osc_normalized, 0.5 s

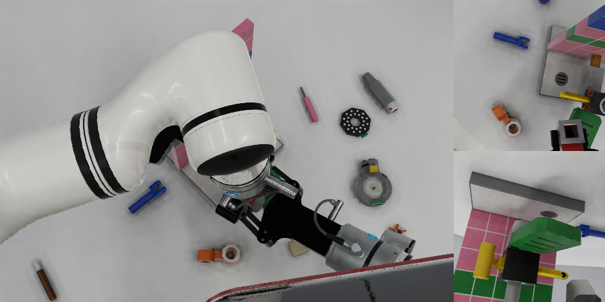R 294 0 145, 66 70 -29, -75 64 -17, 24. L 283 0 193, 11 -11 -99, 75 -64 16, 31. Camera 100 55 831, 35 -6 -93, -16 -99 0

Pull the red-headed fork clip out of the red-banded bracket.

[0.000, 0.000, 0.000, 0.000, 0.000, 0.000, 1.00, 0.001, -0.005, -0.030, 0.000, 0.000, 0.000, 0.01]
